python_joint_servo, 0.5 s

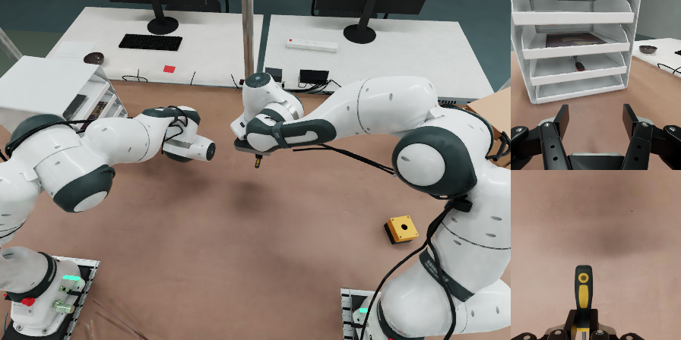R joints 8 30 38 -104 -25 127 -115, 485 -98 155, 2 -2 -100, 13 99 -2, 15. L joints -61 50 28 -102 54 106 -141, 587 386 117, 38 90 -22, 92 -39 1, 65. Camera -112 -145 989, 53 6 -84, 10 -100 0
right.servo_j([0.140, 0.518, 0.661, -1.816, -0.442, 2.214, -2.012])
right.gripper.move(0.015)
left.servo_j([-1.073, 0.867, 0.483, -1.778, 0.946, 1.848, -2.467])
left.gripper.move(0.065)

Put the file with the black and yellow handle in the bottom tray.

right.servo_j([0.114, 0.588, 0.686, -1.727, -0.446, 2.172, -2.214])
right.gripper.move(0.000)
left.servo_j([-1.317, 0.730, 0.402, -1.911, 1.115, 1.868, -2.525])
